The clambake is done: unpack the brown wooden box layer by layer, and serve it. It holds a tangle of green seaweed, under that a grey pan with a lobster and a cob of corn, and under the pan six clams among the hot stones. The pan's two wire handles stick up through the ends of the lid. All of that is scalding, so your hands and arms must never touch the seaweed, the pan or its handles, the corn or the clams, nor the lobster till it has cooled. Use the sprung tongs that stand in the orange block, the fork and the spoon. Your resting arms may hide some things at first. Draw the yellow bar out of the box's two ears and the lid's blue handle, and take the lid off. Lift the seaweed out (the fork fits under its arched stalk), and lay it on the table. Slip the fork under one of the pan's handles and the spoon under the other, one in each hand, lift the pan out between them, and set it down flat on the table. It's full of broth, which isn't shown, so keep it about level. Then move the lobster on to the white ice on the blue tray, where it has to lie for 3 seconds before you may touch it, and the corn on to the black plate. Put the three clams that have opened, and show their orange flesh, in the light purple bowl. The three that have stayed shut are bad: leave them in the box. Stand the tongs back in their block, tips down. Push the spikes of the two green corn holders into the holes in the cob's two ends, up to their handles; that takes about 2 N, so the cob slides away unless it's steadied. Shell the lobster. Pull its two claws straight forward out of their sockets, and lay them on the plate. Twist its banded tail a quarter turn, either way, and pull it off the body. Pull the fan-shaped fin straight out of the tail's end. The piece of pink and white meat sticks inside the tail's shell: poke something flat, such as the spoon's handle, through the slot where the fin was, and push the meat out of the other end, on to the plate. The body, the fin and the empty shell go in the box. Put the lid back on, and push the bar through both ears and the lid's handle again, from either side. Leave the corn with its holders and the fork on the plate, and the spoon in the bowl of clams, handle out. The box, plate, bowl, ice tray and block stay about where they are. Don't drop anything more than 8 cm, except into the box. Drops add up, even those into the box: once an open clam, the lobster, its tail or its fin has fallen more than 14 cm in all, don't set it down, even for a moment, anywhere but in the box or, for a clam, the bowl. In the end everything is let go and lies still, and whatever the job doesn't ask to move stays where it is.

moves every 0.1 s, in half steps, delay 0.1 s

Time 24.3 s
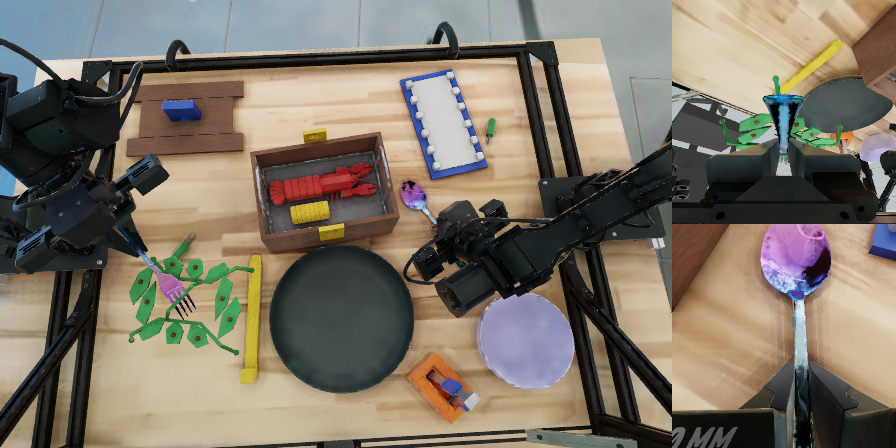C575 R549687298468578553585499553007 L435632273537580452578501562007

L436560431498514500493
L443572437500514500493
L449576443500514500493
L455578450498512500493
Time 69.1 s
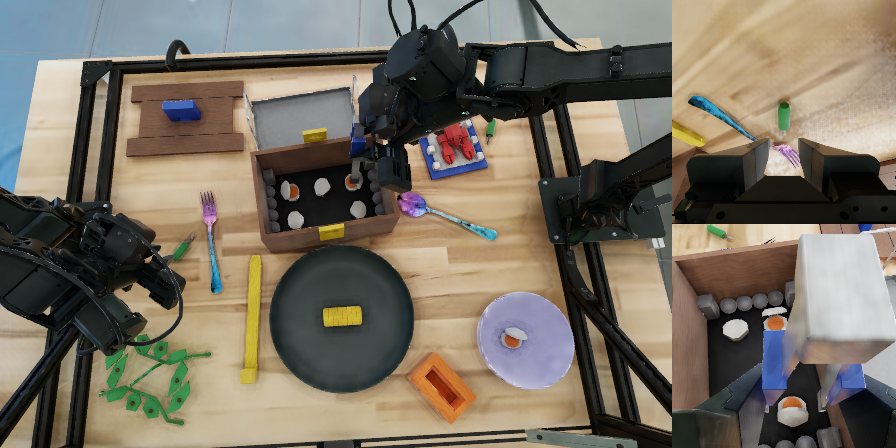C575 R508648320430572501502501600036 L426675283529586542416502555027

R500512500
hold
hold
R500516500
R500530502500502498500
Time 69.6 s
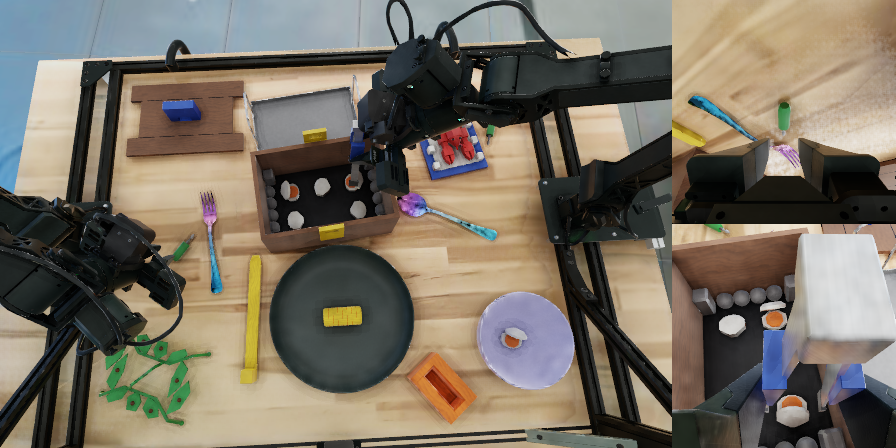C575 R508650320430572501502501600036 L426675283529586542416502555027

R500546500
R500552500
R500548500
R500540500
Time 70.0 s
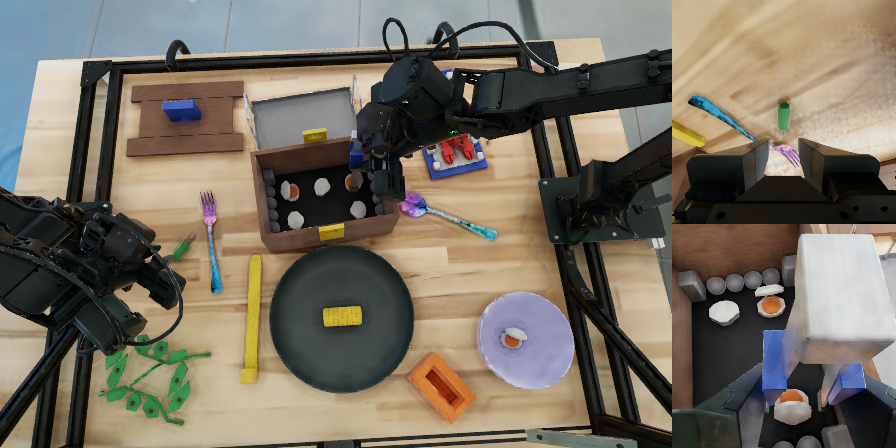C575 R508659320431572502503500600036 L426675283529586542416502555027

R498520500500500500484
R500508500500500500484
R500500500500500500490
R500500500500500500491
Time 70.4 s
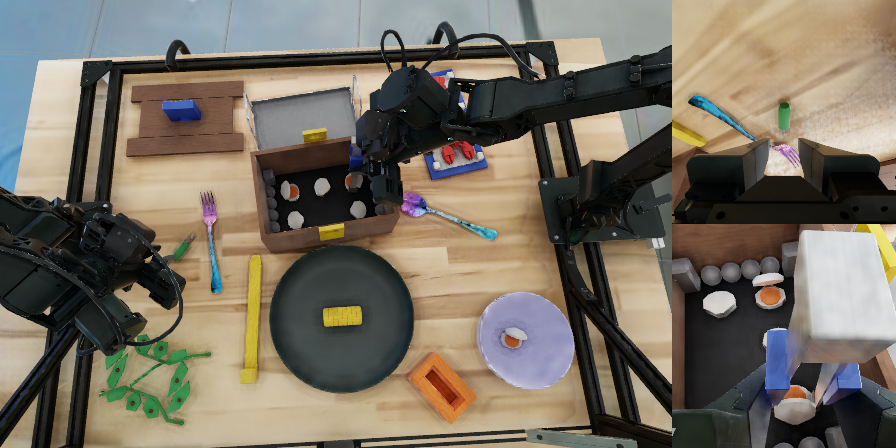C575 R508663320431572502503500600030 L426675283529586542416502555027

R500500500500500500491
R500500500500500500491
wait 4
R500478500
R500456500
R504420494502494502490
R511398489502486502490
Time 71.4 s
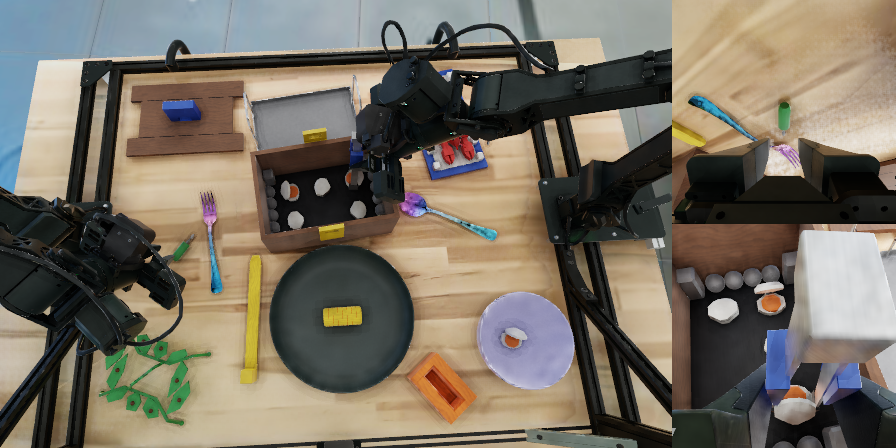C575 R508657320431573501502500600030 L426675283529586542416502555027

R519392477500476500490
R524400469500470500490
R541424446500464500490
R556442427500460500490
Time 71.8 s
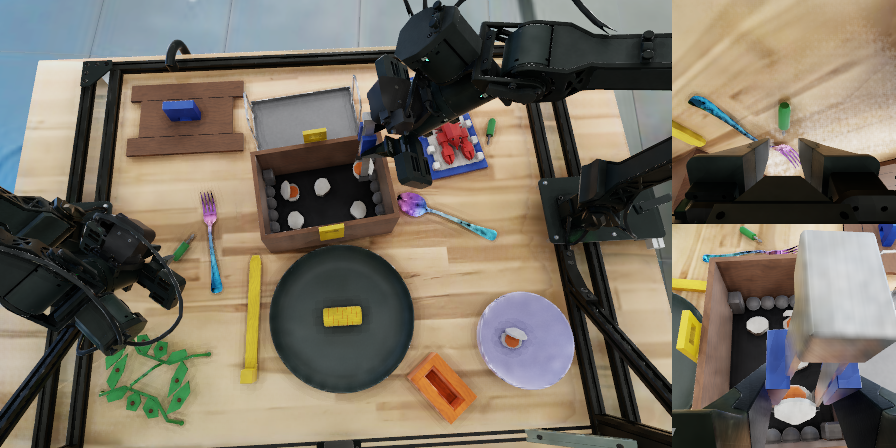C575 R512637315432572490486500599030 L426675283529586542416502555027

R571466408500456500490
R579476398500456500490
R582488392500458500490
R584494392500460500490
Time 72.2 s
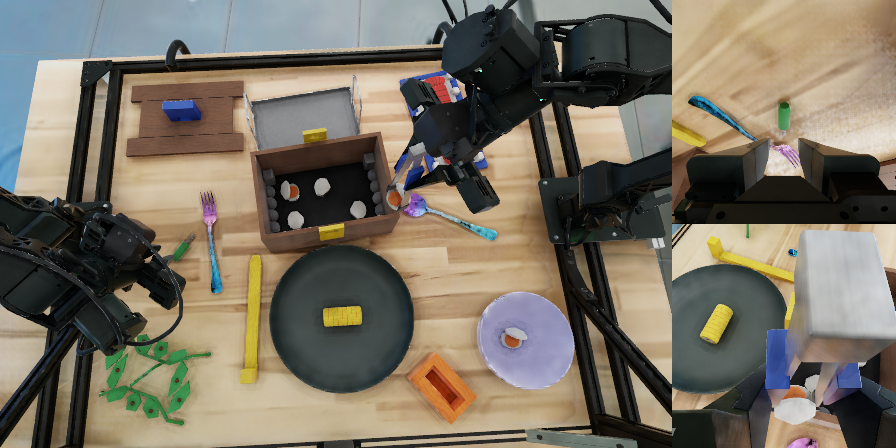C575 R526630297438572470457501590030 L426675283529586542416502555027

R584502394500460500490
R584506394500460500490
R584510394500460500490
R584514394500460500490
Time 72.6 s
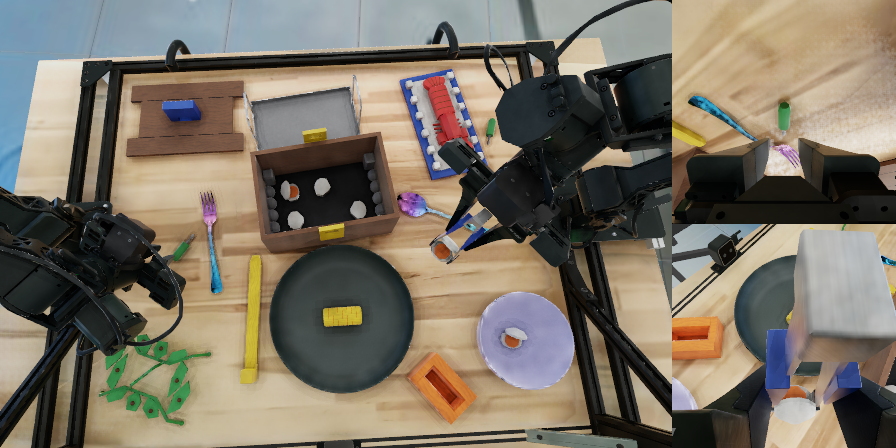C575 R543630276448572454434501575030 L426675283529586542416502555027

R584526396500458500490
R581536398500458500490
R575548404500460500490
R571556410500462500490
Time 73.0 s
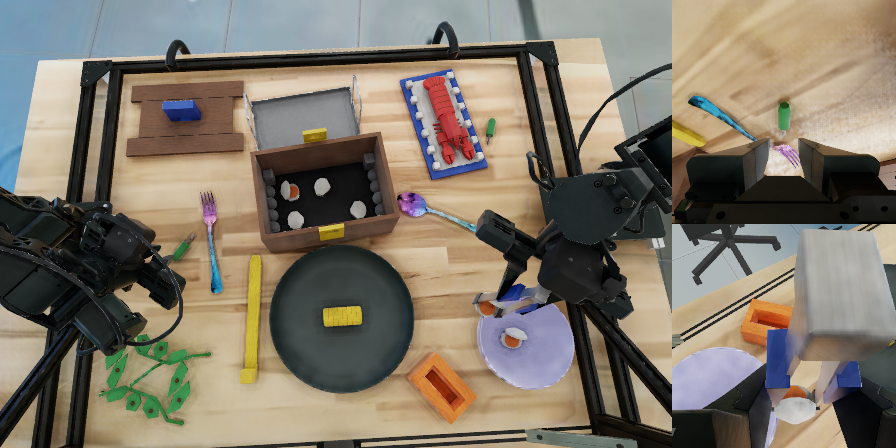C575 R559636255464572441415501552030 L426675283529586542416502555027

R562564419500466500490
R558566427500470498490
R541566448500478500490
R530566462500484500490
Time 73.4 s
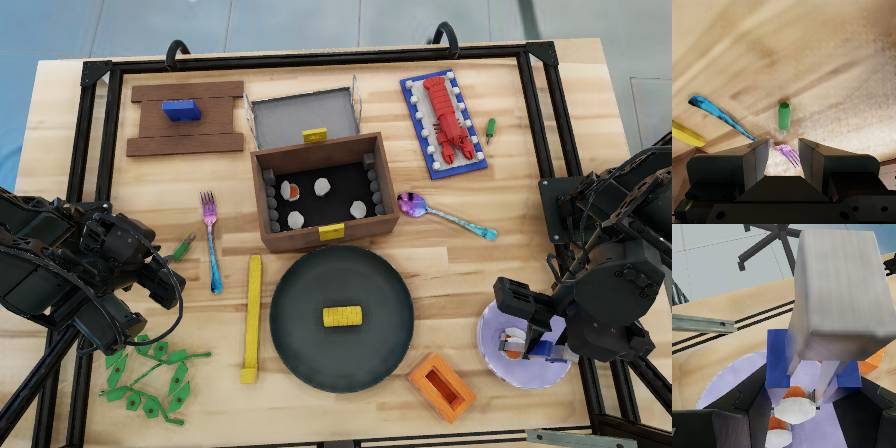C575 R573650239480572434405501530030 L426675283529586542416502555027

R513554481500492500490
R504542492
R498522500500500500514
R500510500500500500505
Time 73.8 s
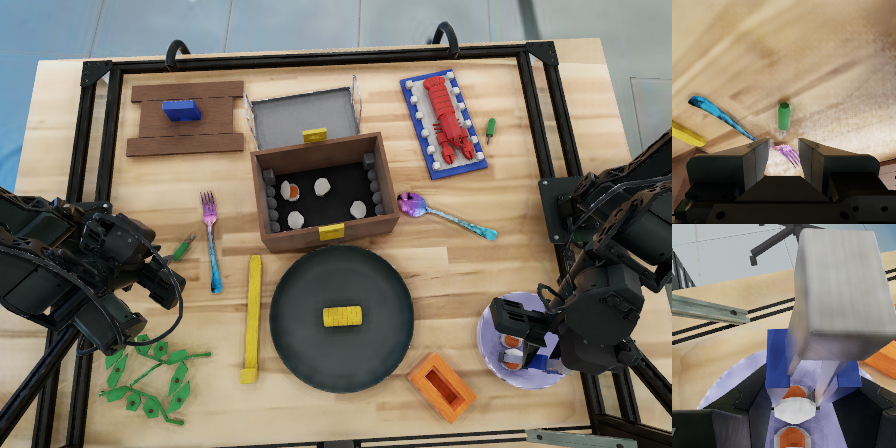C575 R574659237482572433404501527032 L426675283529586542416502555027

hold
R502500500500500500495
hold
hold
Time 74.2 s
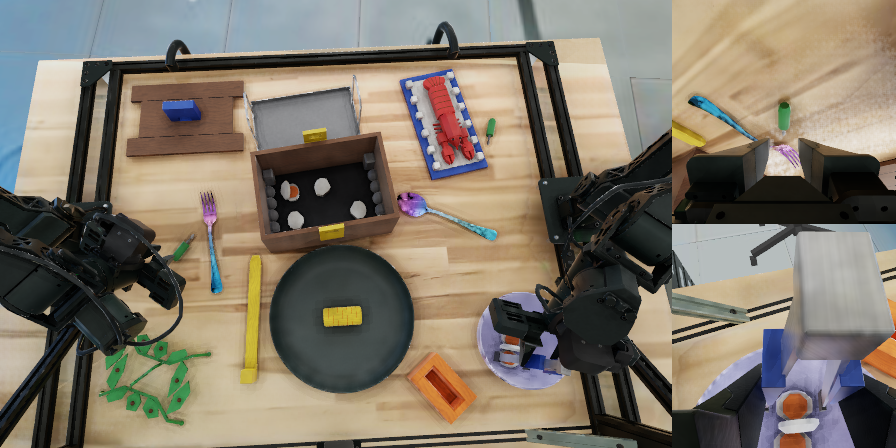C575 R574659237482572433404500527035 L426675283529586542416502555027

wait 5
R498476500
R500454502
R496442508500502500500
R493446516500506500500
R476446545500520500500
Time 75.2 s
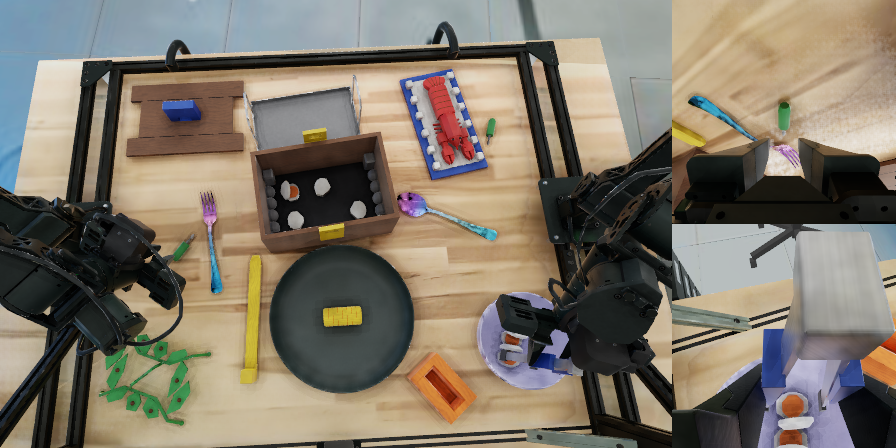C575 R574650238481572434404501528035 L426675283529586542416502555027

R462440570498530500500
R447442593500540500500
R441442601500544500500
R429452602500546500500
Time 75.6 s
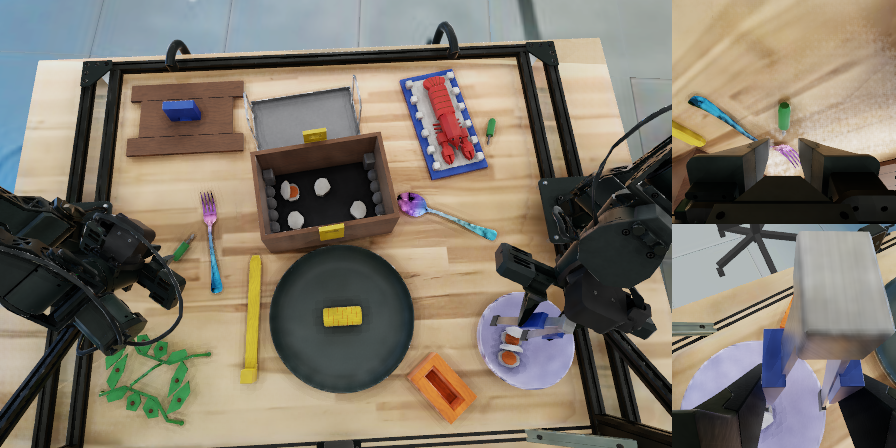C575 R565639252467572439413501549035 L426675283529586542416502555027

R421460602500546502500
R411472599500546502500
R407480597498548500500
R401486593498548500500
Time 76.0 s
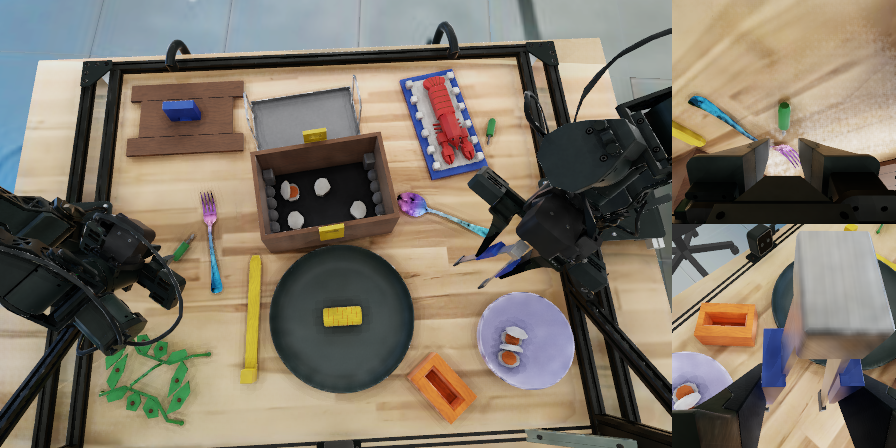C575 R549632272448572454433500575035 L426675283529586542416502555027

R397490589500546500500
R393498587500546502500
R391502584500546502500
R392506582498548500500
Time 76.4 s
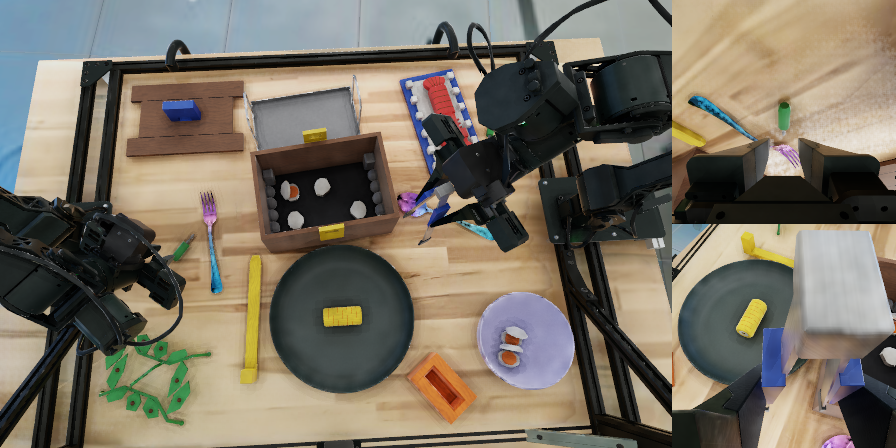C575 R529631290436572472461501592035 L426675283529586542416502555027

R390508578498548502500
R386518572500548502500
R382522566500548500500
R385534556500548500500
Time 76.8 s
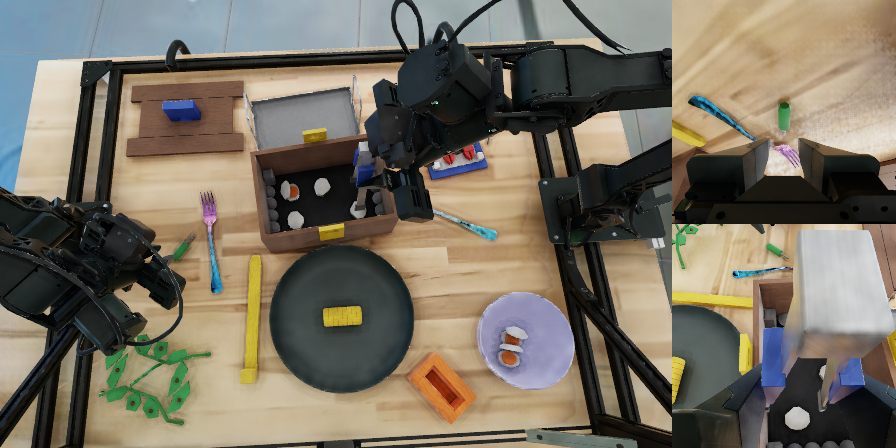C575 R503635306430572498497500600035 L426675283529586542416502555027

R385540548500546502500
R396550537500540502500
R406552529498536502500
R441548519498524500500
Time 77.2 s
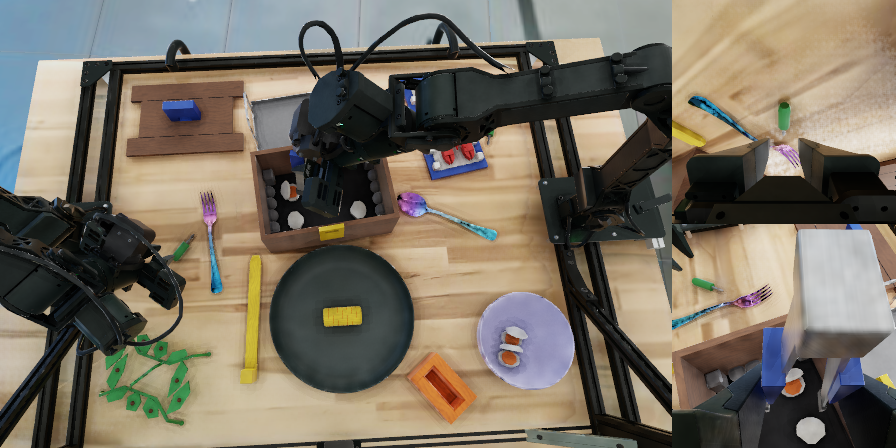C575 R485643314432571516523500597035 L426675283529586542416502555027

R469542510500512500500
R488522503
R496510502
hold
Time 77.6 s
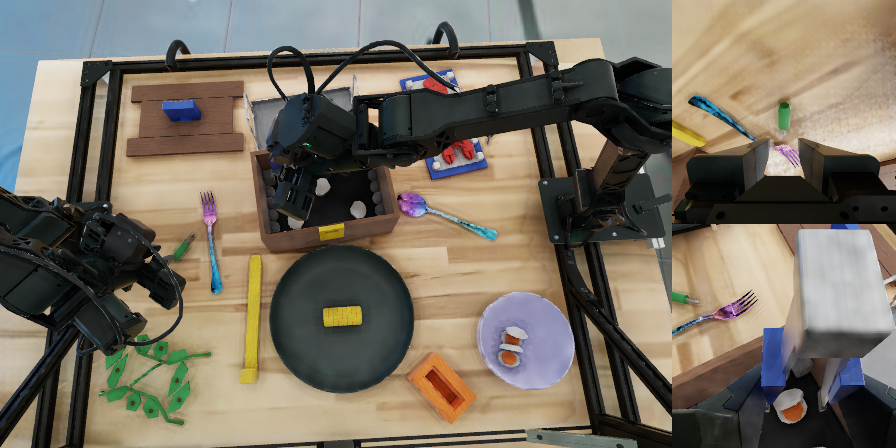C575 R479650316433571522531500595035 L426675283529586542416502555027

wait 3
R498504500500486496500
R496510500500470494500
R494512498498460492500
R494516496499458490500
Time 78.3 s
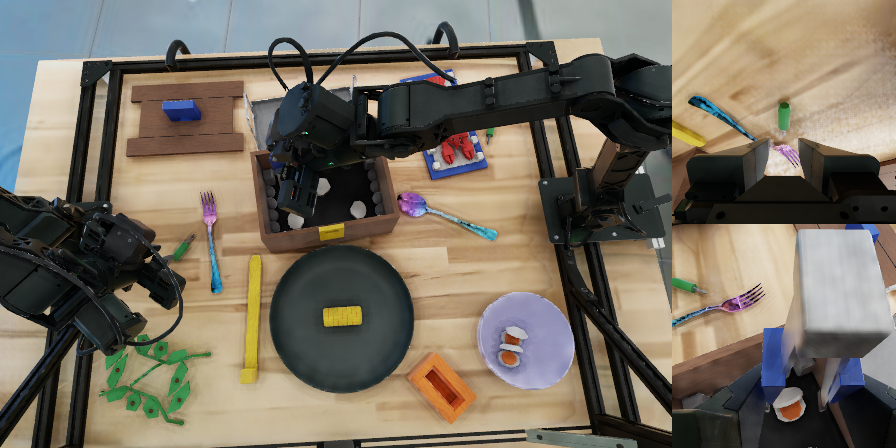C575 R478652316433573513519500598035 L426675283529586542416502555027

R496530496500474494500
R498544498500488498500
R498554500
R498550498
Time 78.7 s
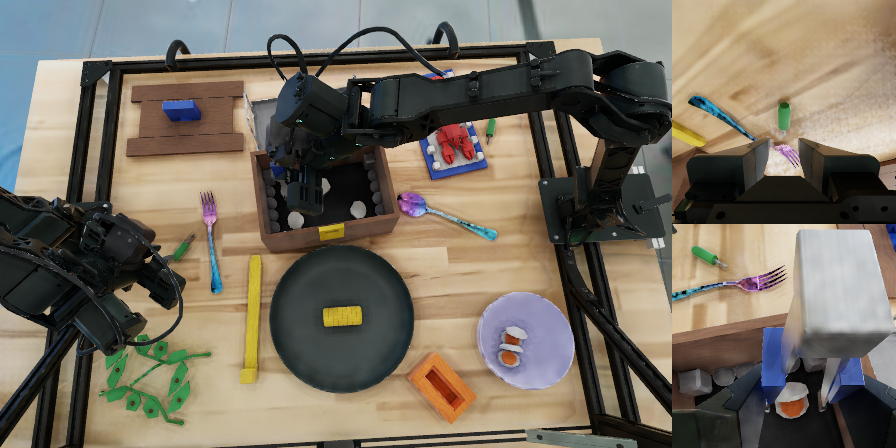C575 R478658315435576502503500600035 L426675283529586542416502555027

R498528500500500500484
R500510500500500500484
R500500500500500500490
R500500498500500500491
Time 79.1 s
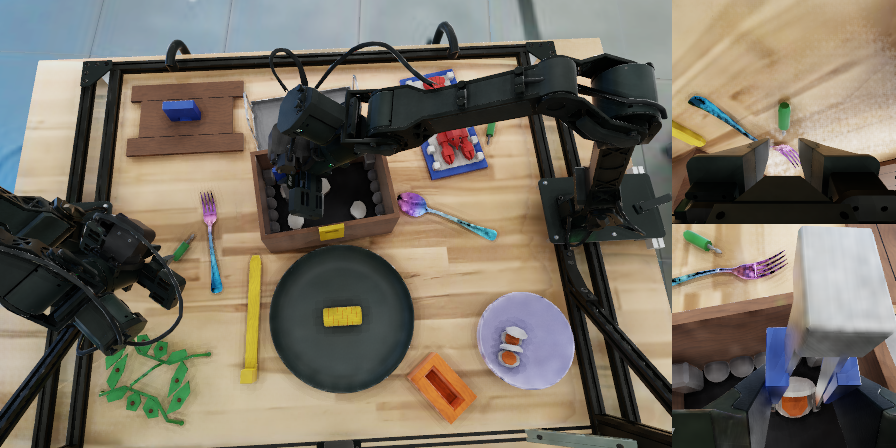C575 R478663316435576502503500600030 L426675283529586542416502555027

R500500498500500500491
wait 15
R500480502
R500456500
R516436491500494500490
R531424482500488502490
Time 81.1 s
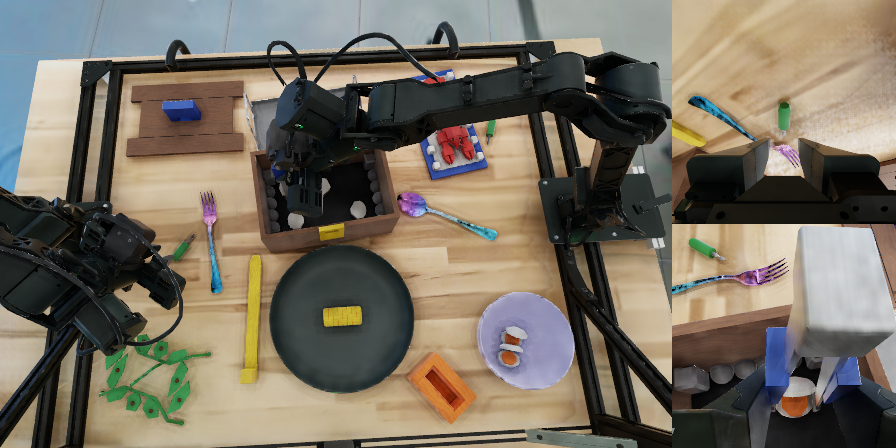C575 R478658315435576502503500600030 L426675283529586542416502555027

R554418467500478502490
R570414456500472502490
R587418448500468500490
R593424443500466500490
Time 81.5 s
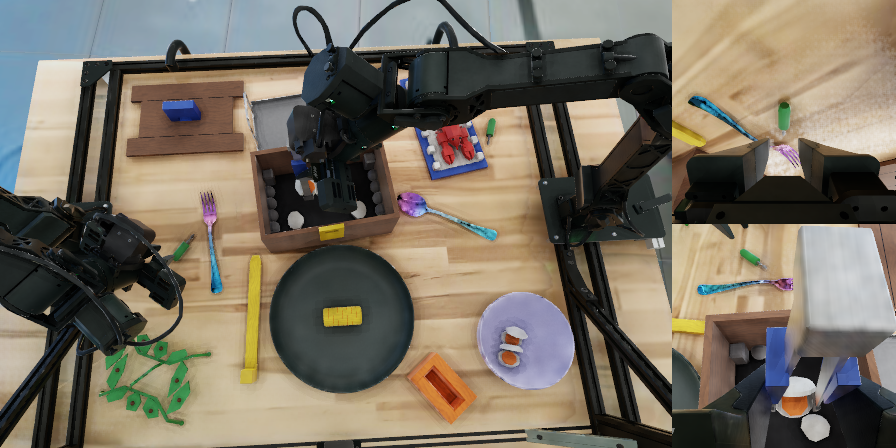C575 R491639307435575490485501599030 L426675283529586542416502555027

R601438439500464502490
R608448434500462502490
R612460432500462502490
R614470430500462500490
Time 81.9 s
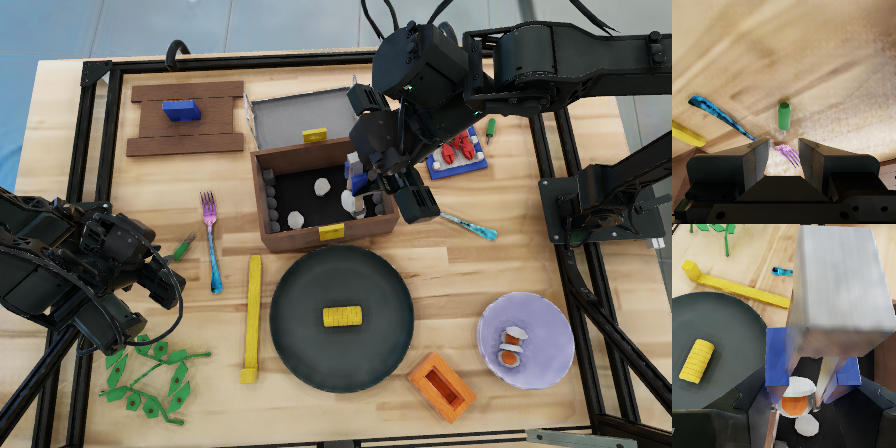C575 R510629296438574475463501593030 L426675283529586542416502555027

R616480430500464500490
R618484430500464502490
R618494430500464502490
R616498430498464502490
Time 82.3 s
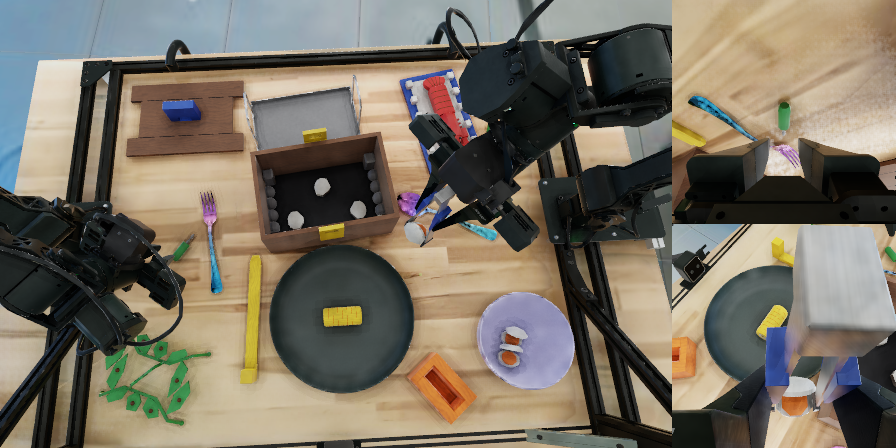C575 R533624282446574460441501581030 L426675283529586542416502555027

R616504430498464500490
R618508430498462500490
R618520430500462500490
R616526432500460502490
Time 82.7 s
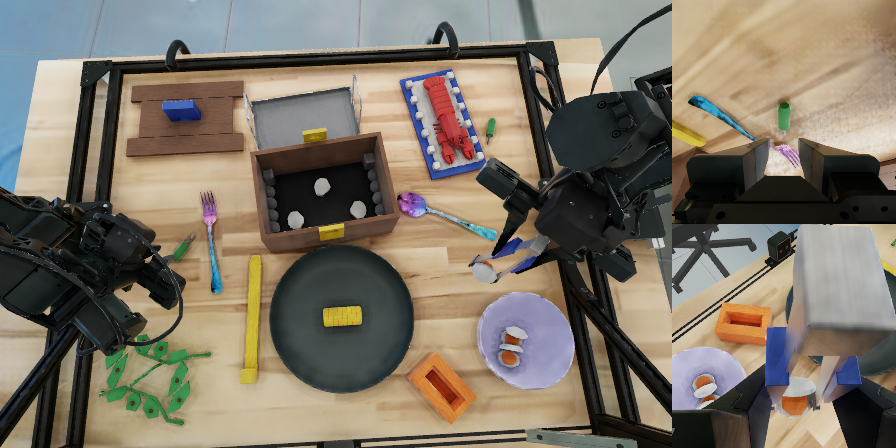C575 R560625266460573444419501559030 L426675283529586542416502555027

R597546441498462500490
R583558452498464500490
R554584467500470500490
R535598478500472502490
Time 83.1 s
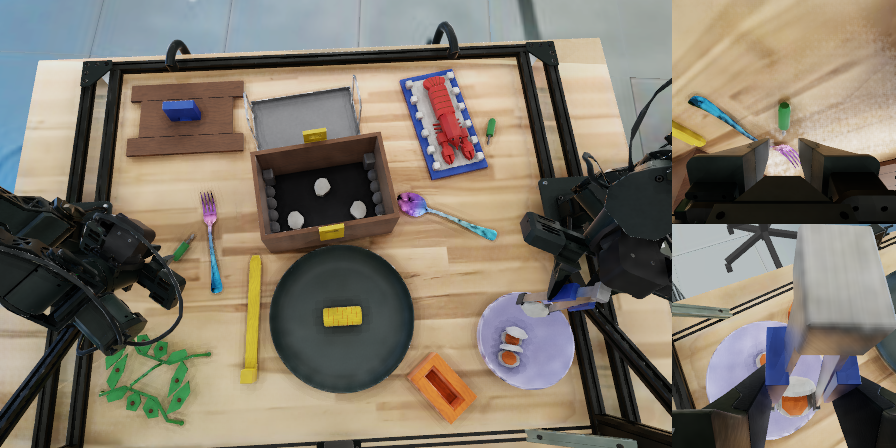C575 R575635257473573437408501540030 L426675283529586542416502555027

R519600487500480500490
R515588491498484500490
R506566494498492500490
R502550498
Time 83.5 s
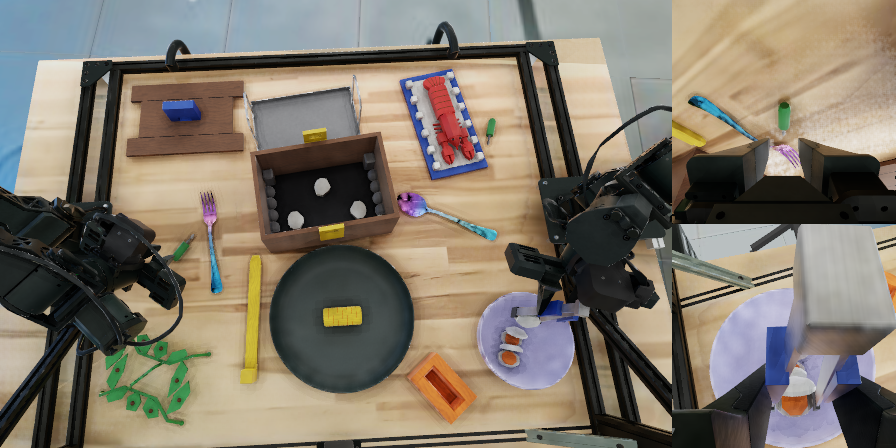C575 R579653255482572433404501528030 L426675283529586542416502555027

R500524500500500502514
R500508500500500500505
hold
R500500500500500500495
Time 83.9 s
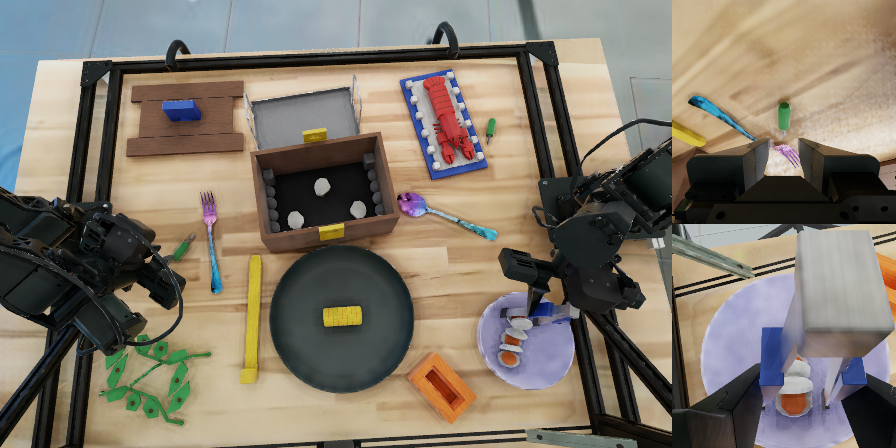C575 R579658254482572433404501527036 L426675283529586542416502555027

hold
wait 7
R500478500
R500456500
R494444496500502500500
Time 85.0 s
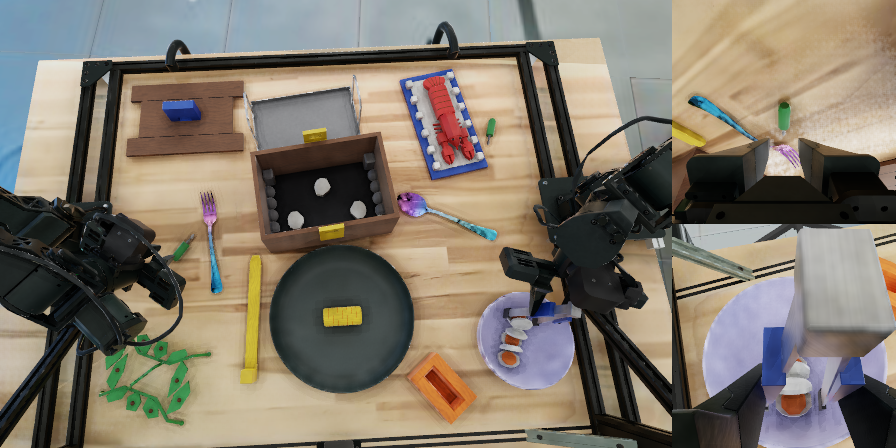C575 R579655254482572433404501527036 L426675283529586542416502555027

R490444493500504500500
R465444474500516500500
R442444455500528500500
R419450436498538500500
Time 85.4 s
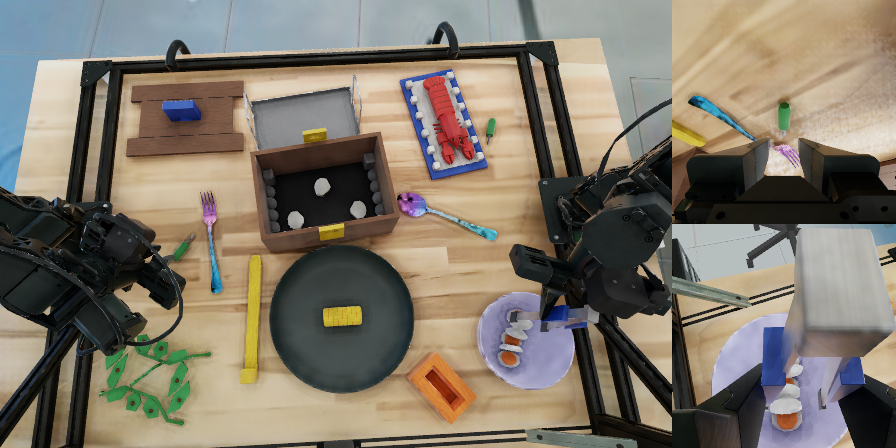C575 R573642249475571435407500536036 L426675283529586542416502555027

R408460429498542500500
R402490425498546502500
R402516425498546502500
R413540433500540500500
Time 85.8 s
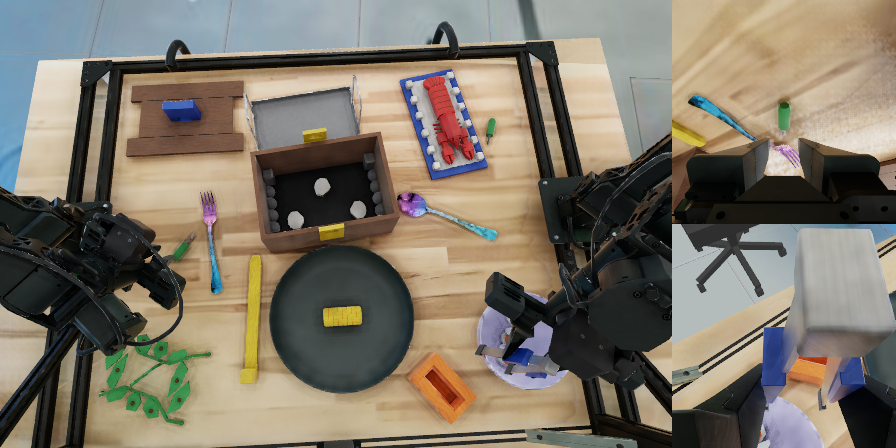C575 R555641235456572446422500563036 L426675283529586542416502555027

R425550442500534500500
R454548464500522500500
R477542481498510500500
R492524496
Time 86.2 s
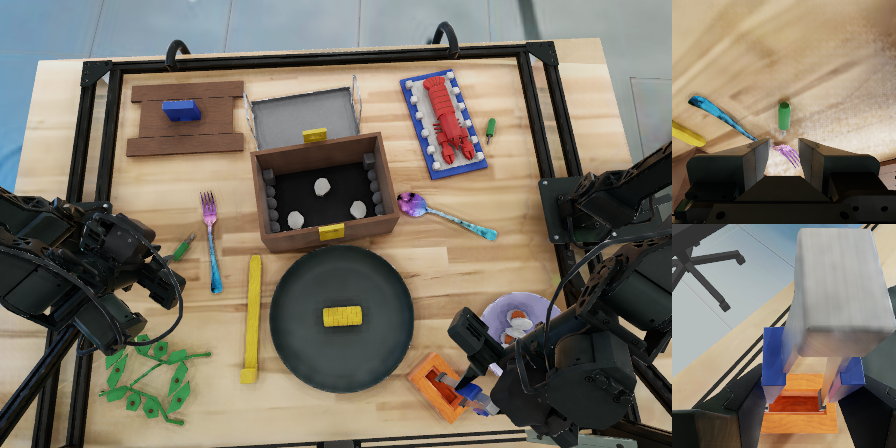C575 R545650227448571453433500574036 L426675283529586542416502555027

R498510498
hold
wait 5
R498514500
R498530500502502500500
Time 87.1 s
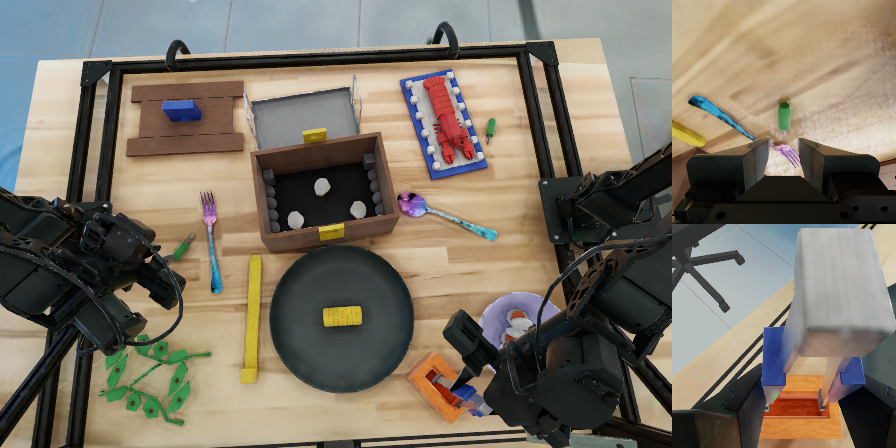C575 R544651227448571453433500575036 L426675283529586542416502555027

R500544500
R500550502
R498544502
R498534502
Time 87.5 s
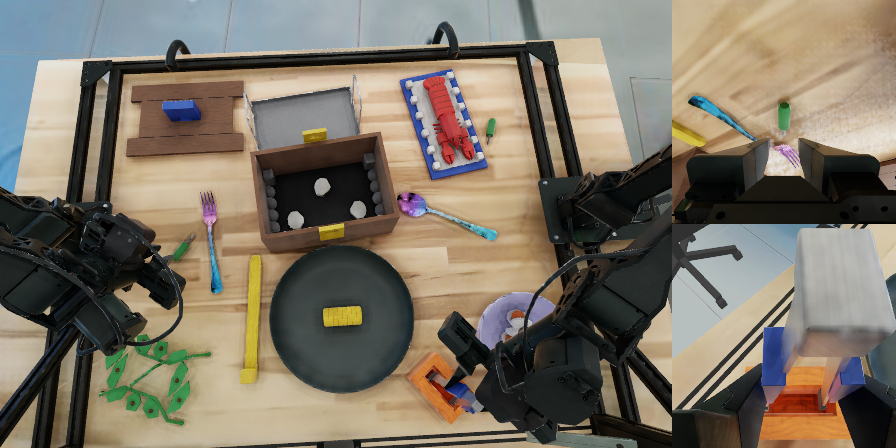C575 R544659227448572454434500575036 L426675283529586542416502555027

R500518500500500500522
R500508500500500498522
R500502500500500498514
hold
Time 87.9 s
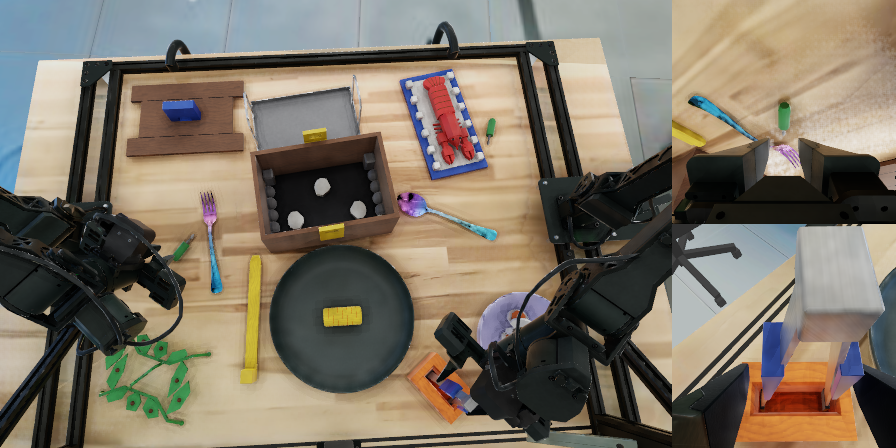C575 R544662227448572454434500575056 L426675283529586542416502555027

hold
hold
hold
hold
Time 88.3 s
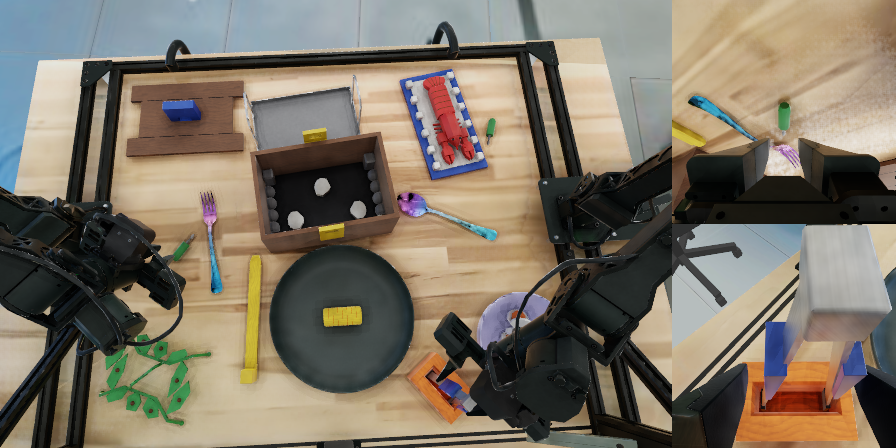C575 R544662226448572454434500575057 L426675283529586542416502555027

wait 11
R511480511
R521460519
R530454544502498500496
R535454560502494500500
R537472592504490498484
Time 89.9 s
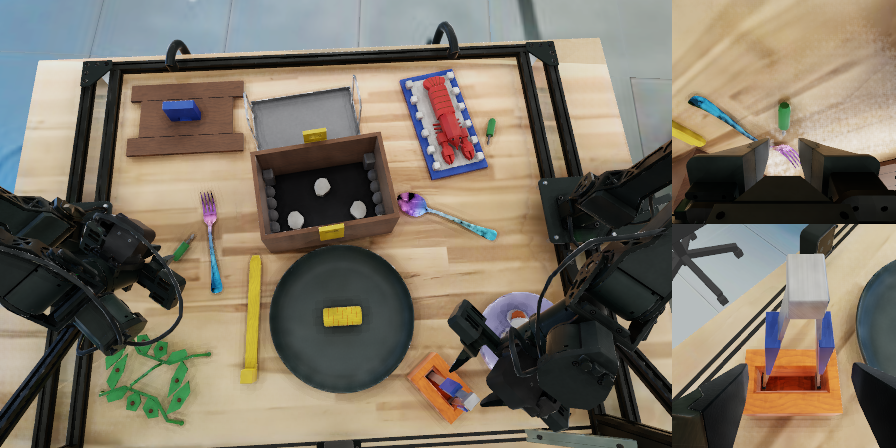C575 R548655232448572454433500574055 L426675283529586542416502555027

R538488612504486496486
R537500628506484494483
R537502630506484494490
R537502632506484496490
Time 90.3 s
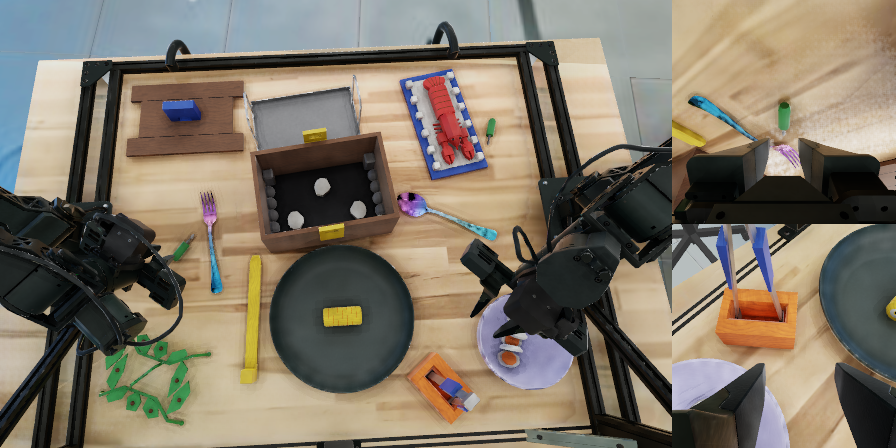C575 R555652255455575451427500568035 L426675283529586542416502555027

R537504632506482496495
R535502632506482498495
R535502632506484498500
R533502632506484498500
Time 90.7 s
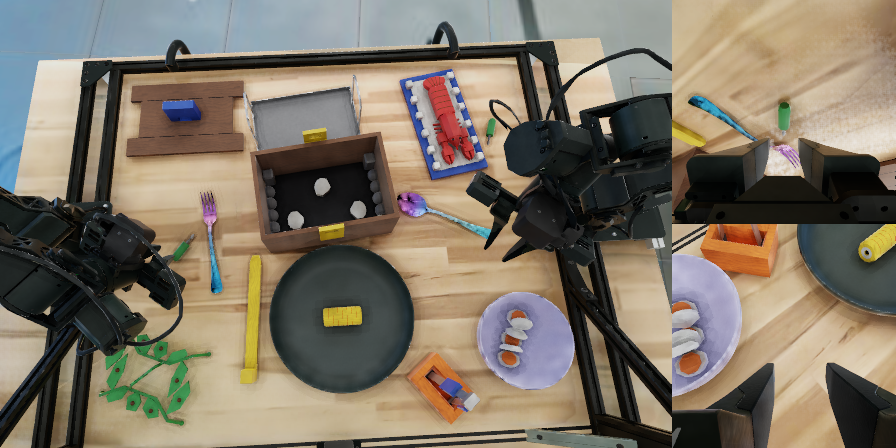C575 R563652281463578449419500559027 L426675283529586542416502555027

R533504634506484496500
R535512632506484496500
R537520630506484496500
R537532626506484496500
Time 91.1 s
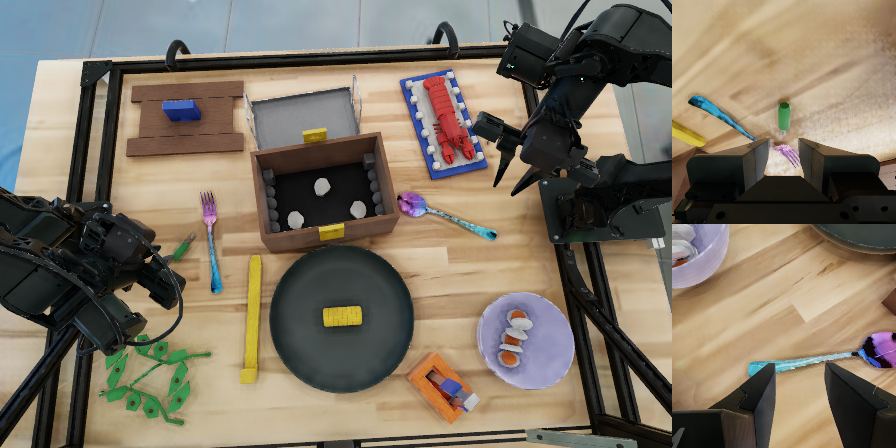C575 R569654307471580447413501549026 L426675283529586542416502555027

R535538628506482496500
R534550624508482496500
R532556622508482496500
R528560610508484498500
